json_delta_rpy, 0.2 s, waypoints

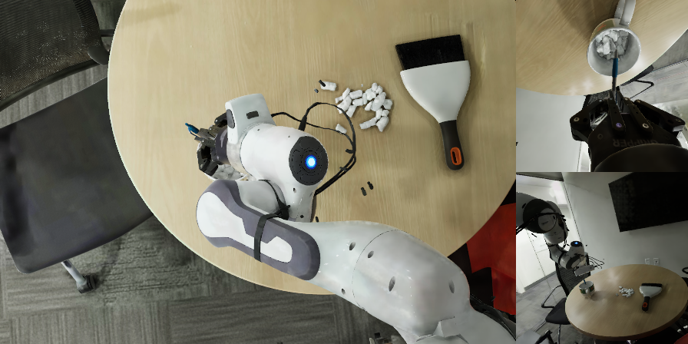R 646 190 166, 34 48 -81, -81 59 1, 14. Camera 366 109 1402, 16 -1 -99, -12 -99 -1

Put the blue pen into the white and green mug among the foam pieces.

{"arm": {"position": {"x": -0.5, "y": -3.1, "z": -33.2}, "rotation": {"roll": 0.2, "pitch": -0.9, "yaw": -0.2}, "grip": 0.00}}
